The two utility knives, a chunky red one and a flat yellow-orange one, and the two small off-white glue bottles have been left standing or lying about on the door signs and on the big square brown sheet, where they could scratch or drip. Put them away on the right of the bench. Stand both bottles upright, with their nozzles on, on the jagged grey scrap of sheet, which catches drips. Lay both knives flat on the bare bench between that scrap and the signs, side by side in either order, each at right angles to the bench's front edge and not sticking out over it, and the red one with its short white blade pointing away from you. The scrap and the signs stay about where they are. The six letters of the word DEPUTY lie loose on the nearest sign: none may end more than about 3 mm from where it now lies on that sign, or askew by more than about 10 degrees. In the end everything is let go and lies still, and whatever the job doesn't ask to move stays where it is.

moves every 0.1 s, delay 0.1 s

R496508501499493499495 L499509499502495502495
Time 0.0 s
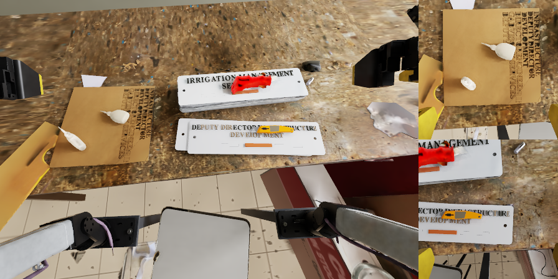C569 R586565308496589546600501508095 L408568298496590543600501506094

R492516501498485498495 L497519497504491503496
R487526503497475496490 L495528495507485505491
R482530505498468496492 L493527496511481508493
R478531507500462495490 L490527499514477510490
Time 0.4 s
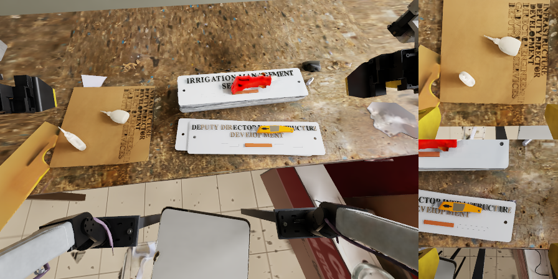C569 R584573307492592539597499523083 L409579295490590542599504515084

R476532509500460496492 L487528501515474510492
R476533510500458496490 L485529503516471511490
R476534510499458496491 L484529503517470511491
R476535509499457496490 L483529503518469511490
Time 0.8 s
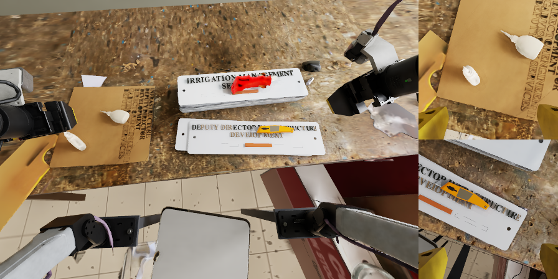C569 R579583308484594531585497553072 L408592292474586545594511532073

R476535507499457496490 L481528501519469511493
R477535506499458496490 L481527501519469512493
R477535506499458497492 L482526500519469512500
R477536505498458497494 L484521501519471511500
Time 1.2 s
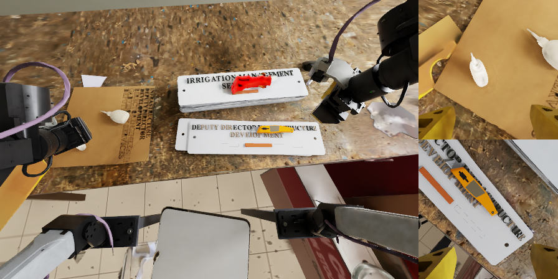C569 R573596309478596517553497585056 L406608289452576543580517558061

R477536504497458497500 L484519501518473510500
R478536503497460497500 L486512501515478509500
R480534501497462497500 L488507500513482507500
R485528500497469497500 L491499501511487506500
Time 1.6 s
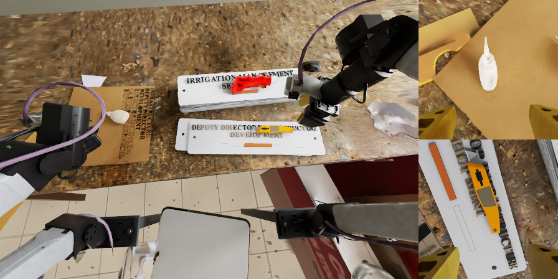C569 R566607311477597505517499599053 L404616289438568540565516574061

R488522499498474497500 L492496500508491505500
R493513498498483498500 L494495499505494504500
R496507496498490499500 L495496498502496503500
R498504495498494500500 L495497497501497503500
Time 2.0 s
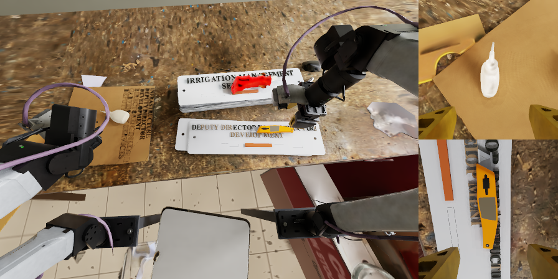C569 R564612312479598501498499600053 L403616290435565540561511579061

R498503494498496500500 L496497497500498503500
R498503494497497500500 L496498497500499503500
R498503493497498500500 L498499497
R498503494497498500500 L499500498
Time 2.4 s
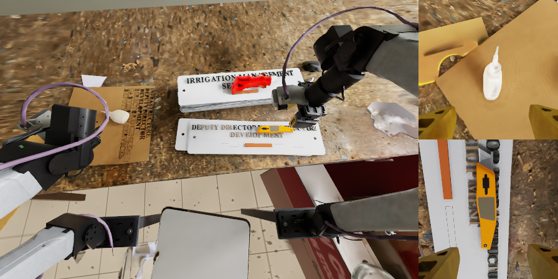C569 R564612312479598501496498600053 L402616289433563540559512580061

R498503494497499500500
R499502495497499500500
R500501496
R500501498
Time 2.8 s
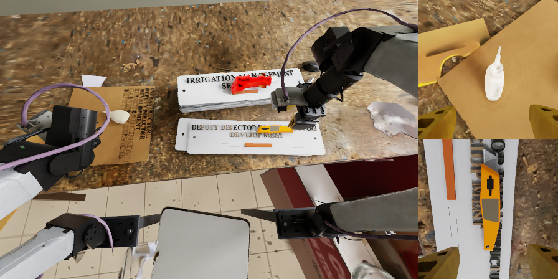C569 R563613311479598499494500600053 L402615289433562540559513580061

hold
hold
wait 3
R498512501 L493511504
R496526502 L487521508499502500500
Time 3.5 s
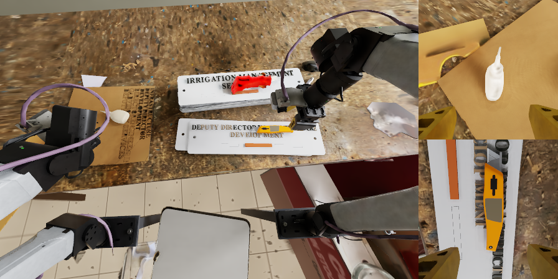C569 R563613311479598498494501600053 L402616289433562540559513580061

R493539503 L480530514
R492544506 L479532522500504498500
R492538510504501501500 L483525528503505498500
R492531513506502502500 L486517531506506498500
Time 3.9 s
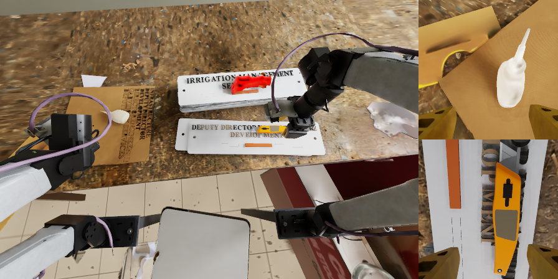C569 R562625308480598493492506600053 L395626288431564534557519580061

R493521513506503502500 L490509528507506498500
R493516512506503502500 L492505525507505498500
R494510510505502501495 L496502520506504498495
R496506508504502501495 L499501515505504498495
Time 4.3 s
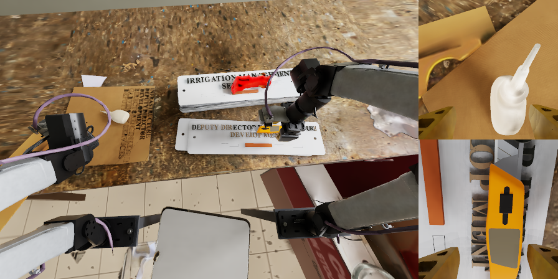C569 R561632309480598496493503600052 L390630293432563537559517579060

R497503506502502501490 L500501511504503498490
R498502505502502501491 L500501508503502498490
R498502503501502501494 L500502507502501498490
R498501503 L500502506502501498490
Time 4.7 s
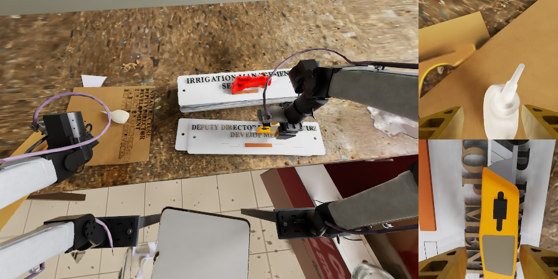C569 R560633311479598498493501600040 L390630295433562540561515578046

R499501502 L500502506502501498490
L500501505502501498490
L501500504501501499490
L501500502501500499490
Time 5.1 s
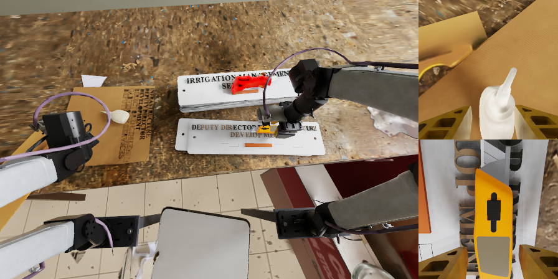C569 R560634311479598499494500600040 L390630296434563541561513578031

L500500501500500500490
L500499501500500500490
L500499500500500500490
L500499500500500500495
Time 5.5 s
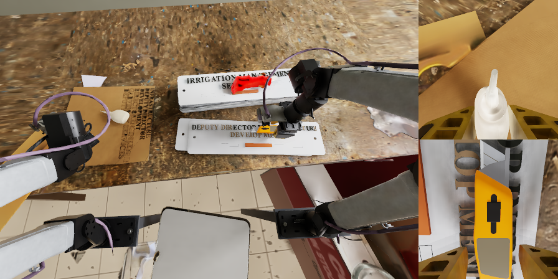C569 R560634311479598499494500600040 L390631297434563541562513578026

L500499500500500500495
R500500500500500500495 L500499500500500500495
R500500500500500500495 L500499500500500500505
R500500500500500500490
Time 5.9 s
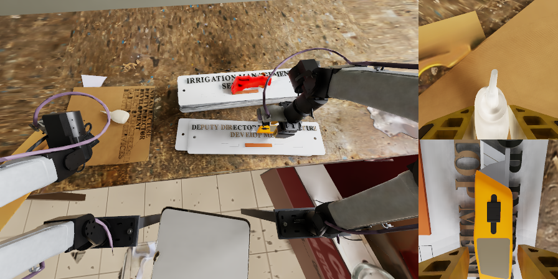C569 R560634311479598499494500600036 L390631297434563541562513578025

R500500500500500500490
R500500500500500500490
R500500500500500500490
R500500500500500500495
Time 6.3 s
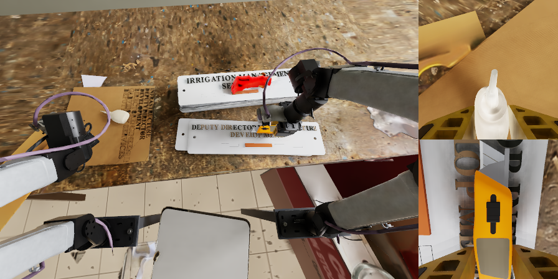C569 R560634311479598499494500600028 L390631297434563541562513578025

R500500500500500500495
R500500500500500500495
R500500500500500500505
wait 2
R500493500 L500493500
R500486500 L500486500
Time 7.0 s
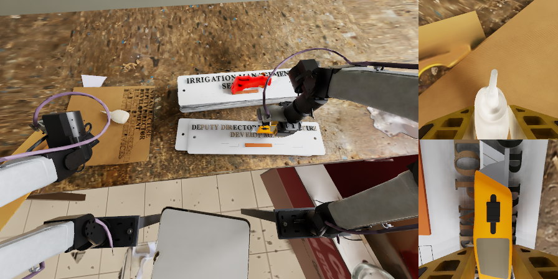C569 R560634311479598499494500600028 L390631296434563541562514578025

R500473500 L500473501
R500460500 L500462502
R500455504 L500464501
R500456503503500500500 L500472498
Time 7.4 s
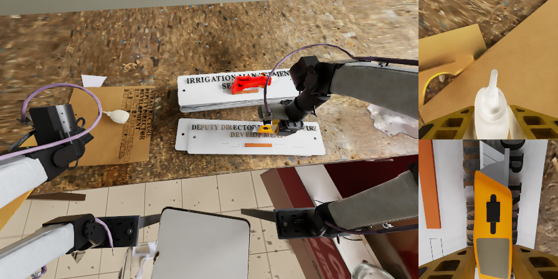C569 R560628311479598496494502600028 L390619298434562543562511578025

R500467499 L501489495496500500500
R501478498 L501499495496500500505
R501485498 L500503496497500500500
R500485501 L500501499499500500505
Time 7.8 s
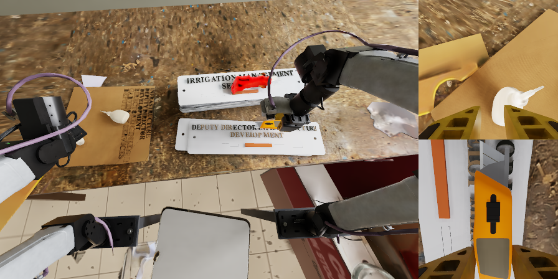C569 R560624311479598496494503600028 L390617297435563542562513578018

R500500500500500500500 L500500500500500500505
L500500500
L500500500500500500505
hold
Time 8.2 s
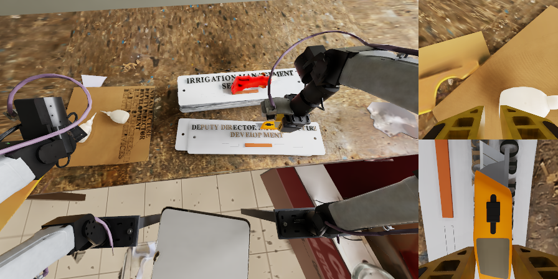C569 R560624310479598495494504600028 L390617296435564541562514577011

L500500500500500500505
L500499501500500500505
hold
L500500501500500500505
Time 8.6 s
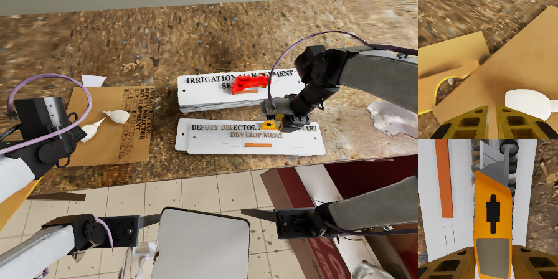C569 R560624310479598495494504600028 L390617296435564541562514577005

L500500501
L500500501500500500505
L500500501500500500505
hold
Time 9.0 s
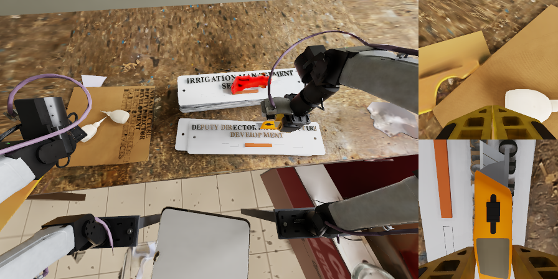C569 R560624310479598495494504600028 L390617296435564541562514577000

hold
hold
hold
R500500499
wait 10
R515496502500507500500 L504499504498498495514
R529494504500515500500 L507498508496497490509
R548491506500525499500 L512498512494495484515
R561489506500531499500 L515502510491493479508
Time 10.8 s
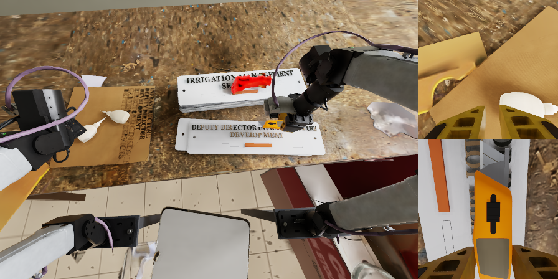C569 R566623312478598498506504600028 L391614301438568539561511578013

R565490505500534499500 L519508507488491475518
R567491505500534499500 L522511505485491473513
R566492506500535498500 L523513502484490471520
R567492509501535498500 L523513500483490471513
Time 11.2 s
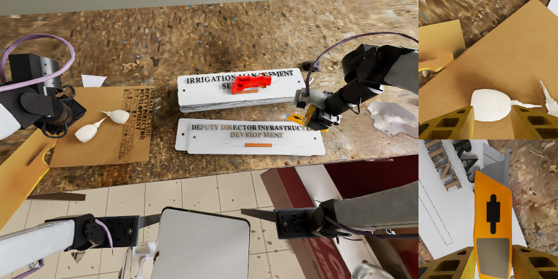C569 R588622313479598506543504590028 L397613309453583529558504582037

R568495512501535497500 L524513499483489470519
R569501512500536498500 L525513498483489470513
R570508512499536498500 L527513498482489470519
R571510512499536498500 L527512498482490470512
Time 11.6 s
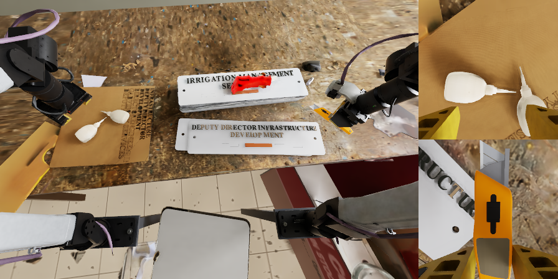C569 R606620315483598513570502571028 L401614315472594518551499586058

R573511513500537497500 L528511499482490470513
R574511513500537497500 L528510498482490469507
R569515513500534497500 L528510498482490469506
R563519511500531497500 L529510498481490469500
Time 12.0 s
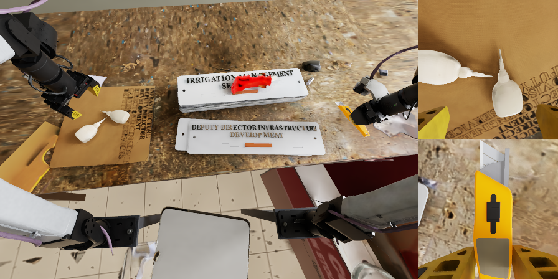C569 R630624318490598518593503536028 L408616322501600505542495591074

R547524509500524497500 L528509496482490471500
R534528507500517497500 L527507494482491473500
R523527506500510497500 L524505490484492478500
R517526505500506497500 L520503489486494481500
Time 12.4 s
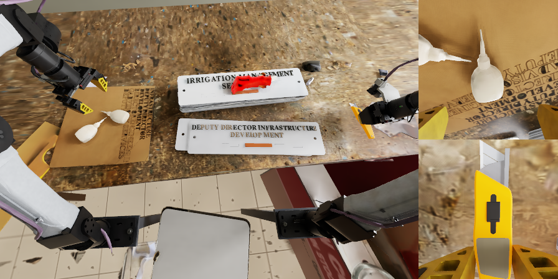C569 R640631320495598519598502517028 L413618327524597496534495594075

R511524503500503498500 L516501486488495487500
R509523500499502498500 L511500485490496491500
R508518500 L508501485491497494500
R509513500 L506501486491498495500
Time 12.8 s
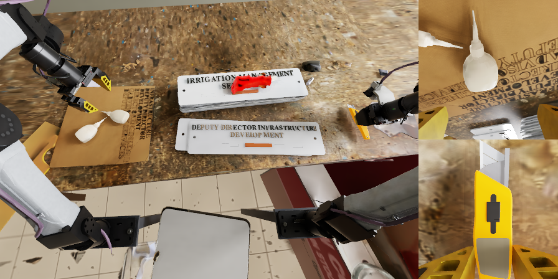C569 R641635321495598520599501516028 L416618327531595493532496595076

R508510500 L505502486492498496500
R508510499 L505502487492498496500
R507510498 L504503488493498496500
R507510498 L503503490494498497500
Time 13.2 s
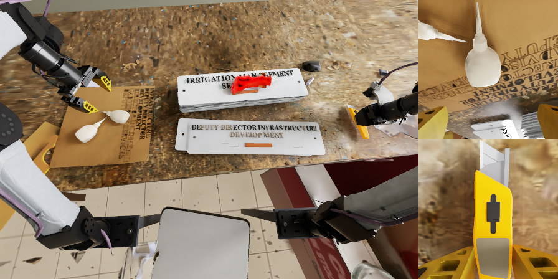C569 R641635321496598520599501516028 L417618325534594490531499595076

R506509498 L502503493496499499500
R505505498 L501501496
R503501499 L501501498
R503501499 L501501499
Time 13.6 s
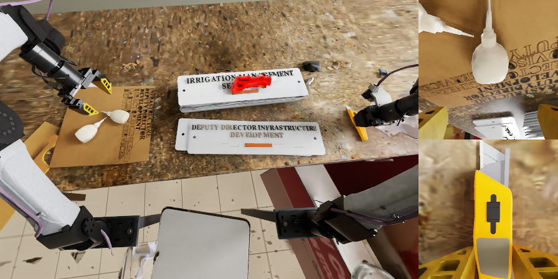C569 R642637321497598519599500515028 L417618324535593488530502595076

R502501500 L500502499
hold
hold
hold
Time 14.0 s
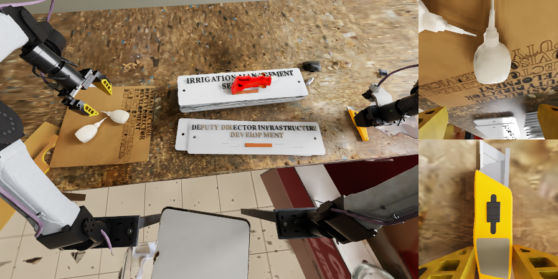C569 R643637321497598519599500515028 L417619324535593487530502595076

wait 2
R500499500 L501513501501501499500
R500498500 L503527500500501498500
R500498500500500500519 L506539500500501497500
R500498500500500500519 L507544504502501496500
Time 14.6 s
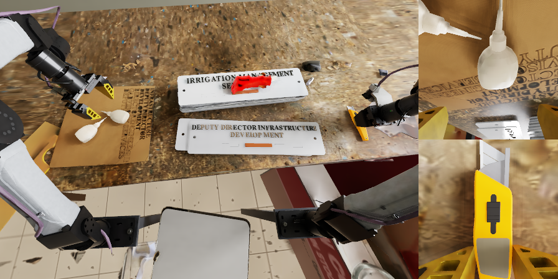C569 R643637321497598519599500515031 L418623322536592484530505595076

R499497501500500500512 L508540507504501497500
R499495501 L509534508505501498500
R499486502 L509523510506501499500
R499479502 L509517509506501499500
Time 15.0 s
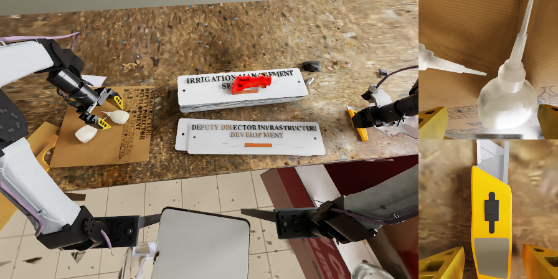C569 R643638320497598518599500514045 L420636320538591483530505595076

R495466502501502501500 L507511508504501499495
R490456502501503501500 L505507507503500499495
R473448506501509503505 L503503507503500499490
R459442510501515504505 L503503505502500499490
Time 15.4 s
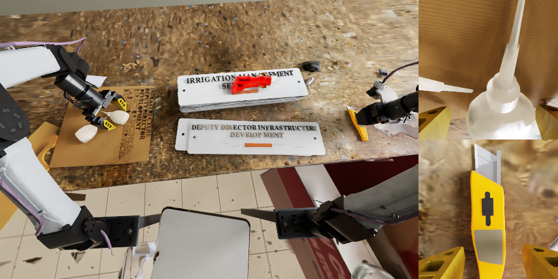C569 R643631321497599517600502510047 L421638321538591485531503595068

R438443517500522506508 L503503504501500499490
R426449521498527508506 L503503503501500499490
R420456521497533509509 L503502502500500500490
R420461519496536510506 L502502501500500500490
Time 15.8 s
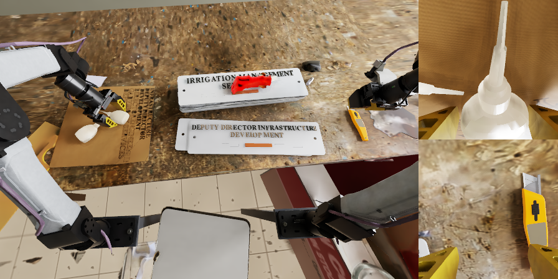C569 R622618329494599515599507490058 L421639322539591486531501595053

R422463518496539510509 L501502500499500500490
R424463518497541510506 L500502499499500500490
R423464519498542510509 L500495499499500500495
R422467519497542510506 L499488499499500501495
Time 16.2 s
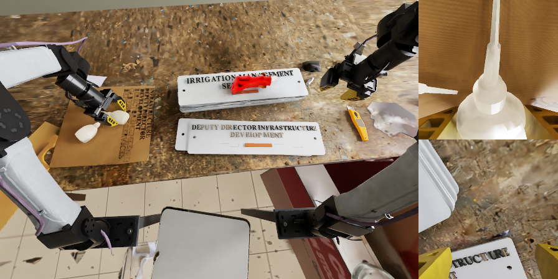C569 R598611337491599513590513458069 L422639322539591487531501595049

R421472520497542511508 L499475499499500501495
R421478521495542512505 L499462499500500501505
R420489520493542513500 L499457500
R420495519492542513500 L499457499
